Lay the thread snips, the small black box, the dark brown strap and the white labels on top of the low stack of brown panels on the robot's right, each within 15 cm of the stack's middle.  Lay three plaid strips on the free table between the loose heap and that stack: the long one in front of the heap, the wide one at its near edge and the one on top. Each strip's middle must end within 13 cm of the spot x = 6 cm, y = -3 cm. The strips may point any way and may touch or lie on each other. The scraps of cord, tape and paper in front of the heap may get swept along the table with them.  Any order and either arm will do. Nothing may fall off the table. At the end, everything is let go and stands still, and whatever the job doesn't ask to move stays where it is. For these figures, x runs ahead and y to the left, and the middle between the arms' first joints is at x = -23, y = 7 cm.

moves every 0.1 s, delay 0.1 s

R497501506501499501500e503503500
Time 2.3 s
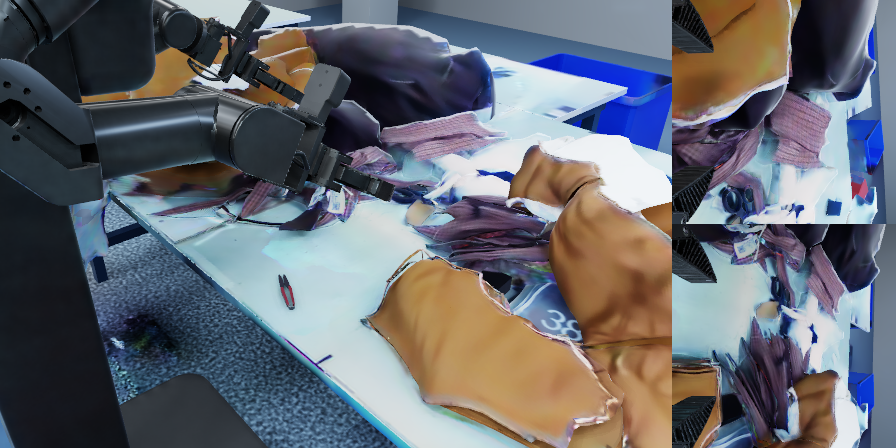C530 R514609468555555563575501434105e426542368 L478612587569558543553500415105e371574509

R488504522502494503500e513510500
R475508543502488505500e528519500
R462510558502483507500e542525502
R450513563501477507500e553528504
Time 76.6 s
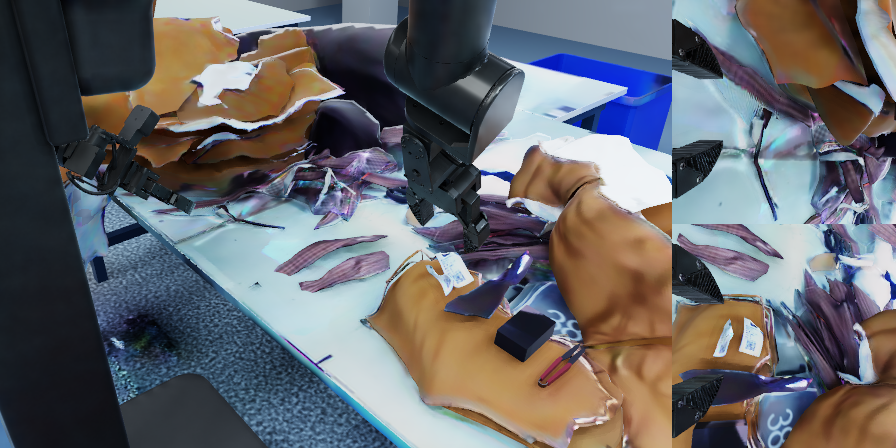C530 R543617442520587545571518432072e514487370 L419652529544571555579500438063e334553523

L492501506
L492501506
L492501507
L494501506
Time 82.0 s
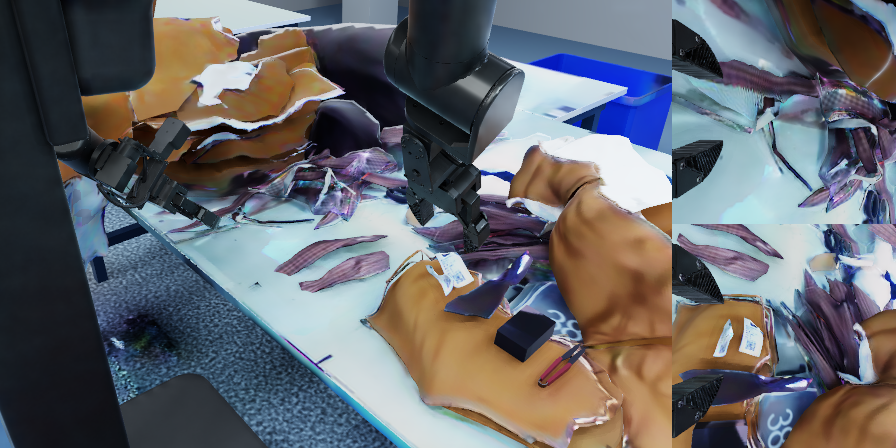C530 R543617442520587545571518432072e514487370 L434655521541574554579500439063e343562515

L517497533
L517497534501500499494
L517497534501500498494
L516497534501500498494e505501508
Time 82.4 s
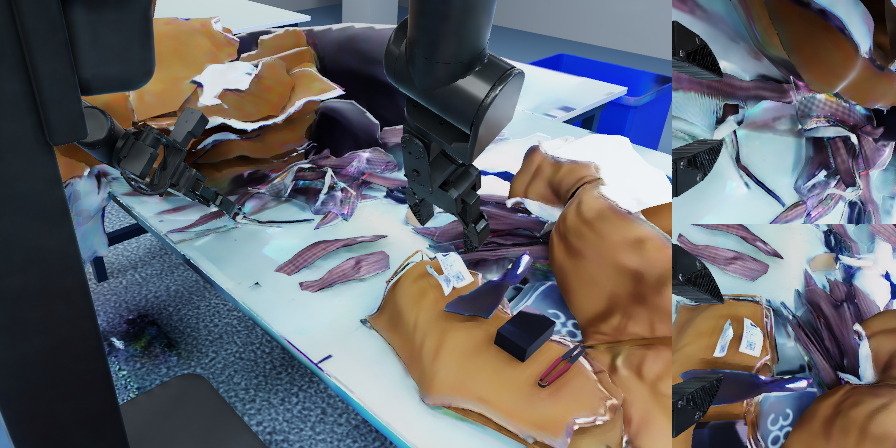C530 R543617442520587545571518432072e514487370 L441655534542573555580500440060e346563520

L515497534e506502507
L515498534501499499500
L517498534
L513505530
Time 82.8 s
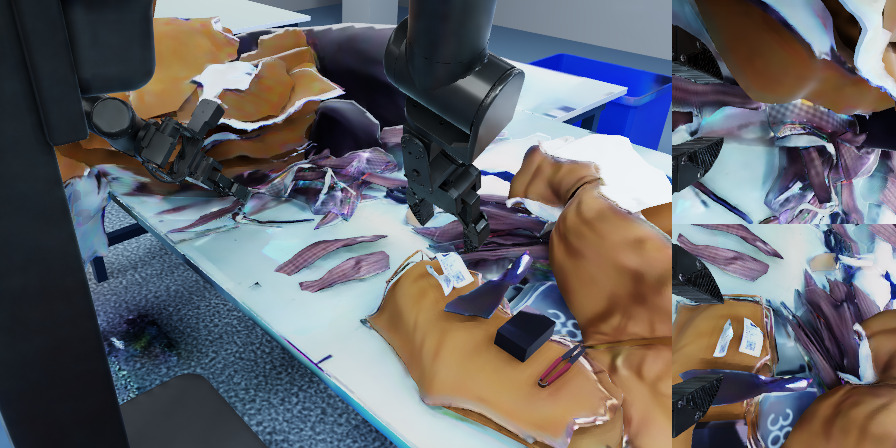C530 R543617442520587545571518432072e514487370 L447654546543572555580499439056e349564524

L510510525
L507516519
L506518516
L503510510501500500460
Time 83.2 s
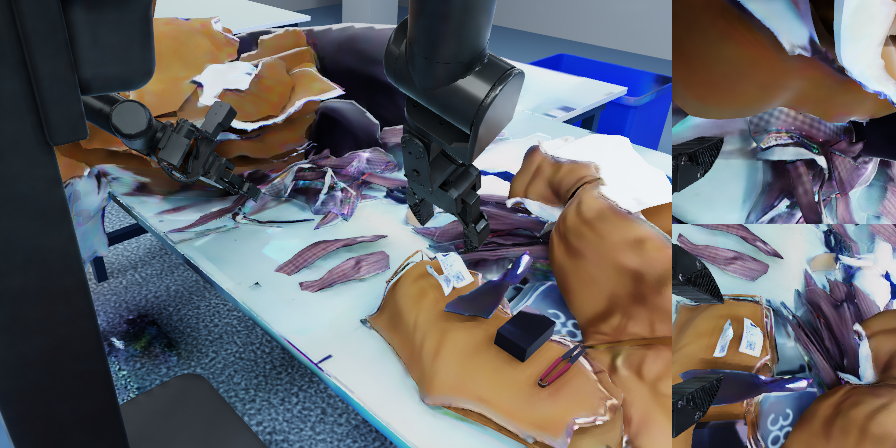C530 R543617442520587545571518432072e514487370 L451659555543571555579499439056e353566526

L501501505501500500460
L501499502500500499460
L501499501500500499465
L500499501500499500465
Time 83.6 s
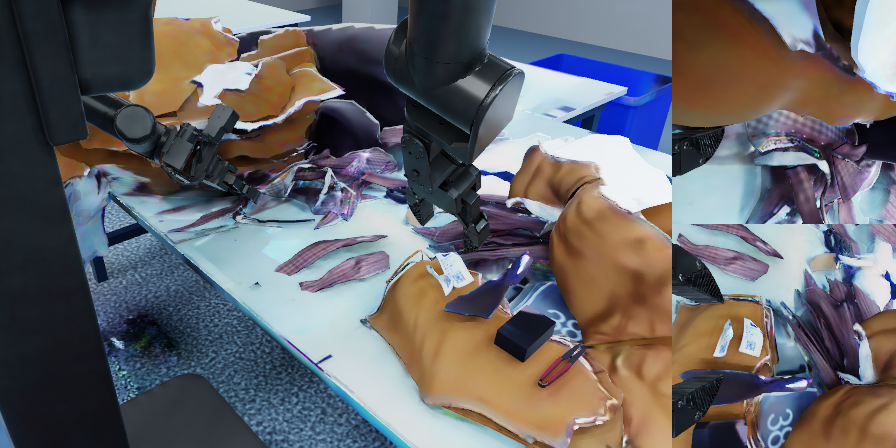C530 R543617442520587545571518432072e514487370 L452661556543571556579500439036e355566526

L500499501500499500465
L500490493500500500468
L500481485500500500468
L499480481500500500468
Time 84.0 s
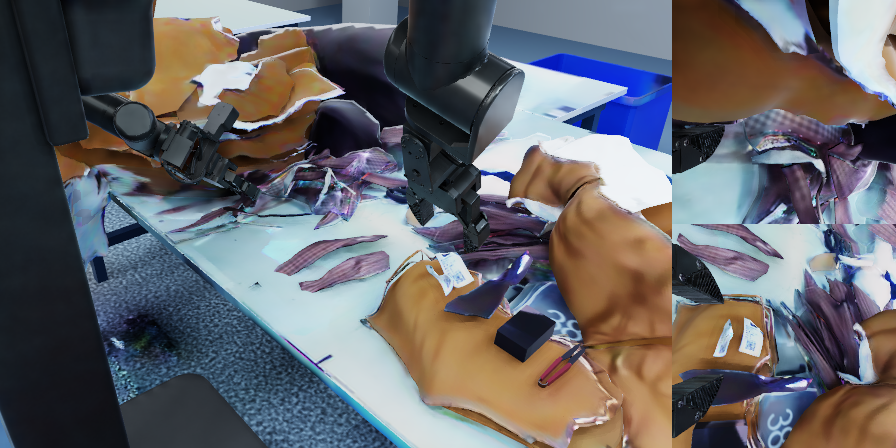C530 R543617442520587545571518432072e514487370 L452657555543571557580500440033e353566526

L498482481
L498490488
L499498495e496499495
L499501498
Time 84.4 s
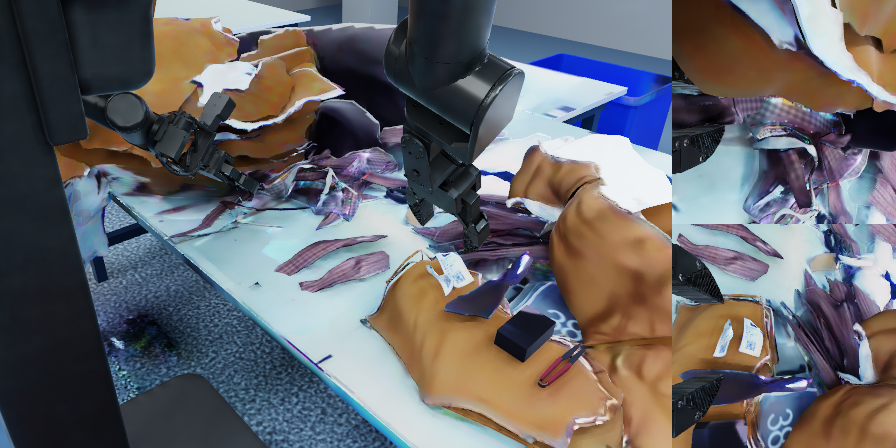C530 R543617442520587545571518432072e514487370 L452652550543571556580500440033e351565525

hold
hold
hold
hold
L504493489
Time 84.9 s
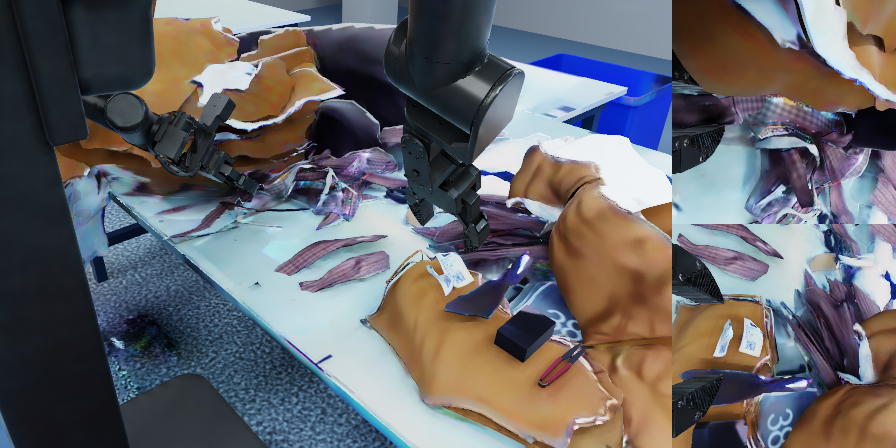C530 R543617442520587545571518432072e514487370 L452652550543571556580500440033e351565524

L508486477
L514483469
L515483469
L519482473
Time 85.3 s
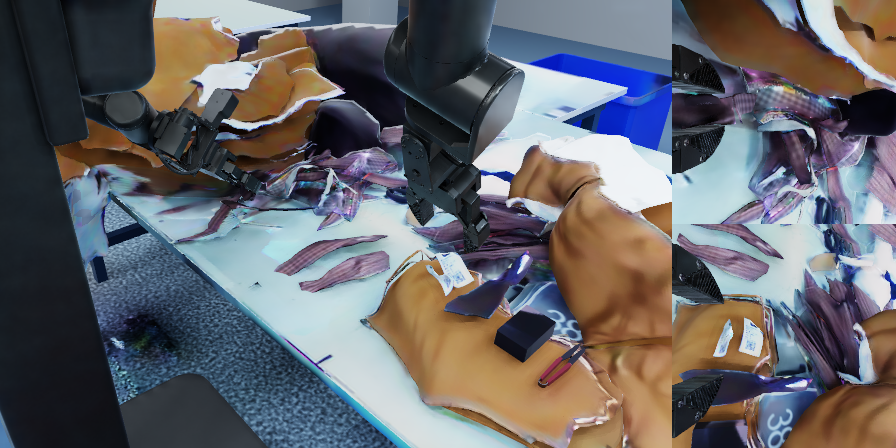C530 R543617442520587545571518432072e514487370 L455647541542571557580501440033e352566521

L522482475
L526483478
L528485479
L530487481500502499490e520509485
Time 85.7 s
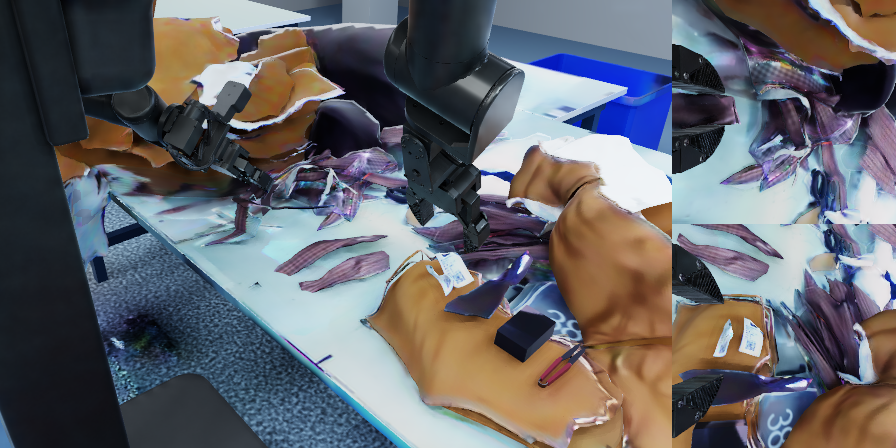C530 R543617442520587545571518432072e514487370 L463640531542571556580500440033e358570516

L531490480499504499490e521508486
L530496481498507501490
L532499482499511501490
L533503482499513501490
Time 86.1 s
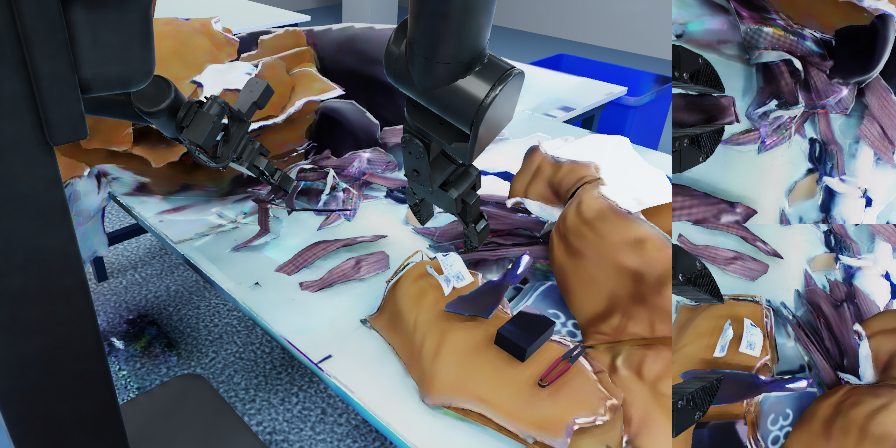C530 R543617442520587545571518432072e514487370 L476637523546572552575500434033e366573513

L532506482499513501490
L530510485499512501490
L528515486499511501490
L522521491499506501490
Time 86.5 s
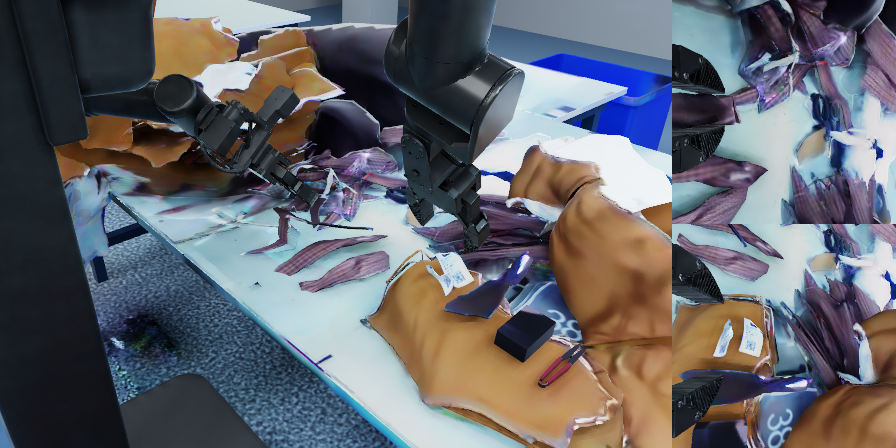C530 R543617442520587545571518432072e514487370 L490642515554574540560499420033e376575515

L517525494
L506519496e514500503
L501520496e511500506
L507516500
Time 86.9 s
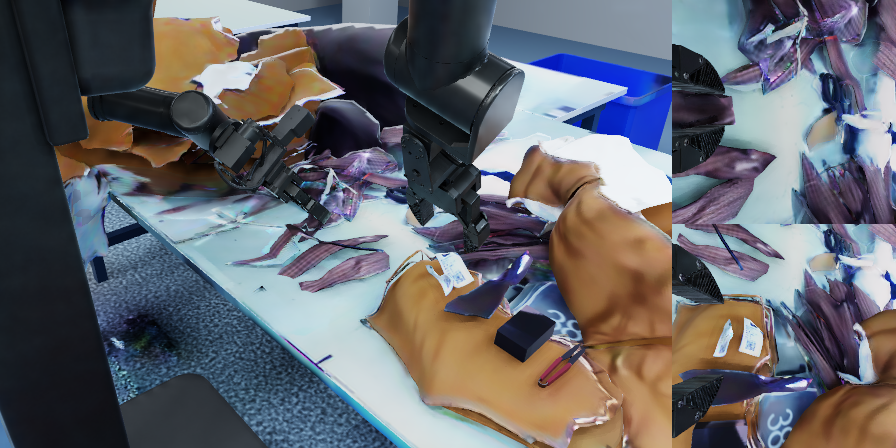C530 R543617442520587545571518432072e514487370 L494649513554575539559499419033e383575514

L506517499
L504511499
L504508500
L504508499
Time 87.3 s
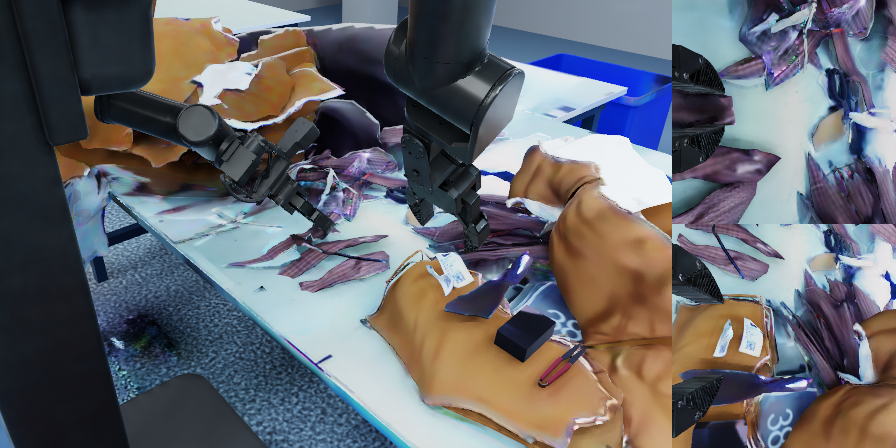C530 R543617442520587545571518432072e514487370 L495654513554575539559499419033e386575514

L503508499e509499506
L503508499e509499508
L503507501
L503507500
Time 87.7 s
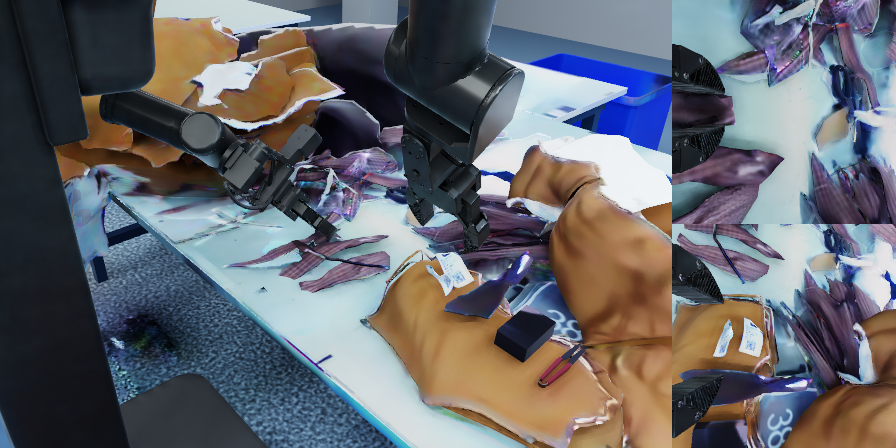C530 R543617442520587545571518432072e514487370 L496658513554575539559499419033e389575515

L503506499
L502504500501501500520
L500502500501501500520e504499508
L500501500500500500517e504499508
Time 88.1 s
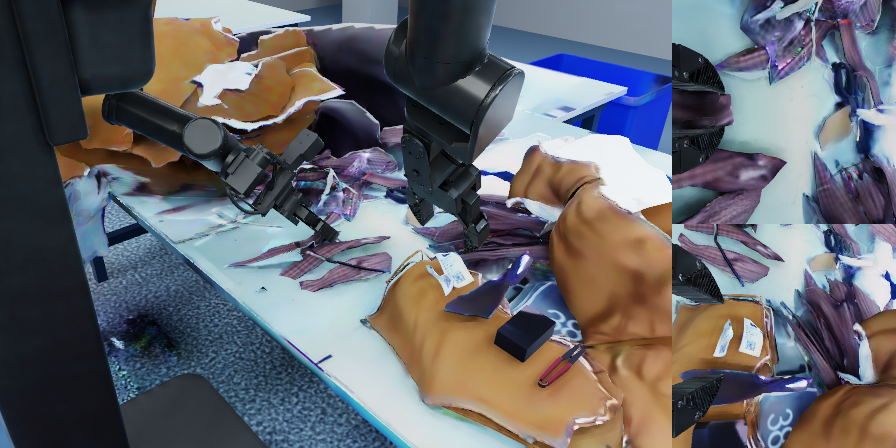C530 R543617442520587545571518432072e514487370 L497660513554574539559499419039e391575515

L501500501500500500507
hold
hold
hold
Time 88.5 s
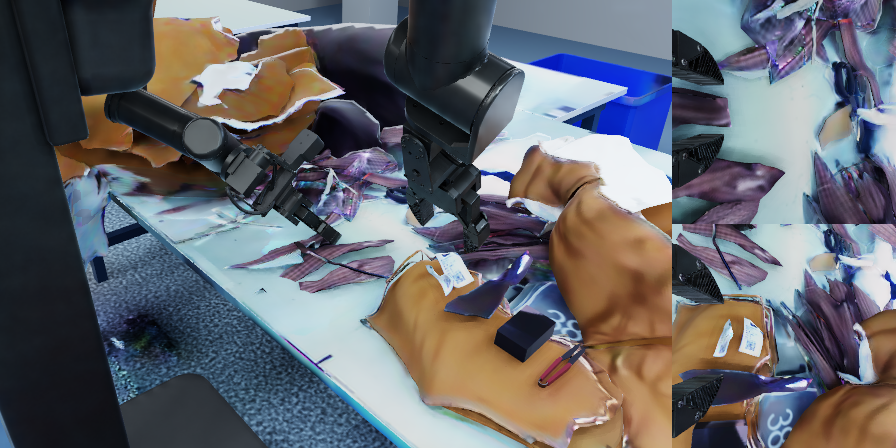C530 R543617442520587545571518432072e514487370 L497660513554574539559499419051e391575517

hold
L494485496
L488471492
L483463491
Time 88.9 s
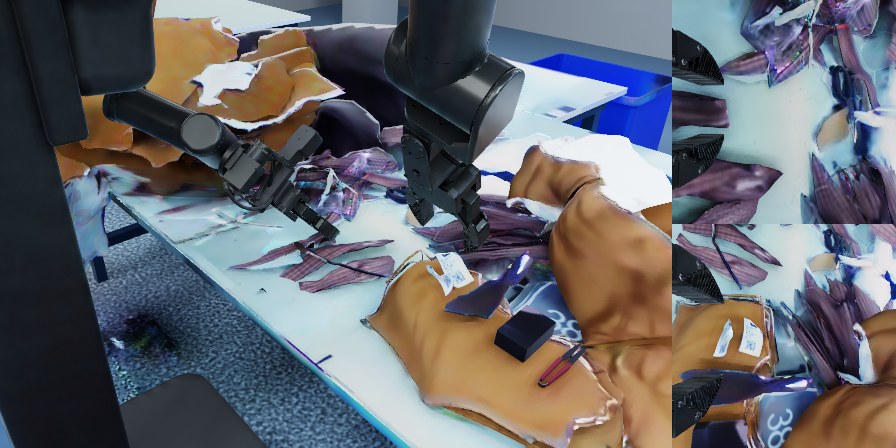C530 R543617442520587545571518432072e514487370 L496656512554574540559500420051e389575518

L479460494
L477459499
L477460501
L480464503
